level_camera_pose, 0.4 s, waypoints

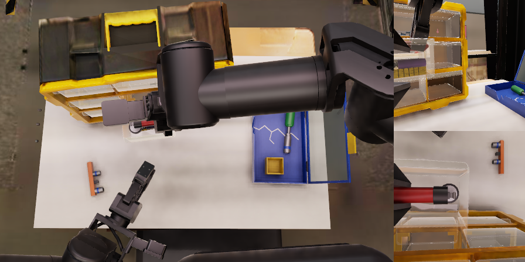R -83 781 173, -22 97 5, -13 -9 99, 20. L -116 816 58, 45 15 88, -7 99 -13, 38. Camera 975, 0 98 18, 100 0 0
R479695293478597505487491599020 L471704264545515588493599487038

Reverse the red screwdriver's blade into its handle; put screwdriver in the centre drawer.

R479694292479598506487491599000 L471704264545514588493599487038
